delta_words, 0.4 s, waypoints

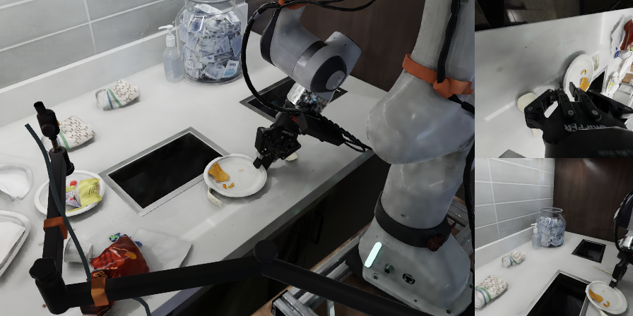R 67 704 806, -51 83 -23, -75 -56 -35, 23. Camera 726, 1 65 76, 100 -1 0

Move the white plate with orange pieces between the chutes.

R near 1 close 13
